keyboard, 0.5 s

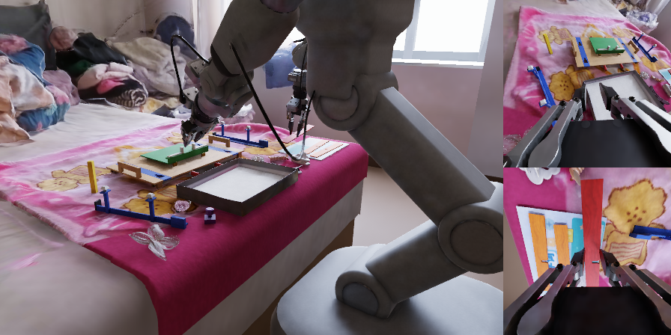R 168 399 1535, -11 99 5, -87 -12 48, 29. L -157 278 989, -36 66 66, 75 -22 63, 24. Camera 466, 0 33 94, 100 0 0

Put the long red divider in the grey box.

R> a39 r22 s33 i3 q4 j8 x14 L> f10 w58 i5 e8 j4 x2
